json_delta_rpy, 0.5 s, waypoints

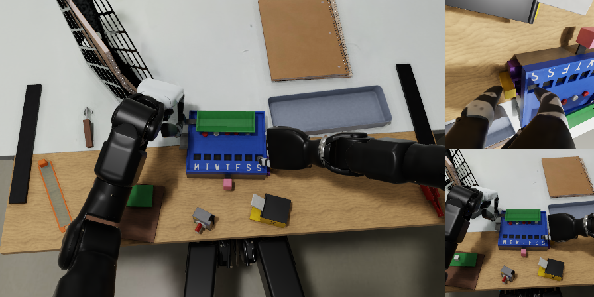R 491 -53 37, 34 31 -89, 1 94 33, 39, tips 9 41 211, 14 94 203, -3 54 137, -25 64 135, -47 75 135. L 574 143 82, 2 -37 -93, 100 -2 3, 16, tips 8 58 193, 17 128 184, 25 88 133, 47 95 126, 69 106 120. Camera 119 51 891, 42 0 -91, -1 -100 0

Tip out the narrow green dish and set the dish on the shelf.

{"right": {"position": {"x": 2.2, "y": 1.6, "z": 1.8}, "rotation": {"roll": 0.5, "pitch": -0.3, "yaw": 0.2}, "grip": 0.46, "thumb": {"thumb_x": -0.1, "thumb_y": 0.4, "thumb_z": 0.0}, "index": {"index_x": -0.2, "index_y": -0.8, "index_z": -0.1}}, "left": {"position": {"x": 3.4, "y": 1.8, "z": 7.2}, "rotation": {"roll": -0.3, "pitch": -1.1, "yaw": 0.1}, "grip": 0.00, "thumb": {"thumb_x": -0.1, "thumb_y": -0.6, "thumb_z": -0.2}, "index": {"index_x": 0.0, "index_y": 0.1, "index_z": 0.0}}}
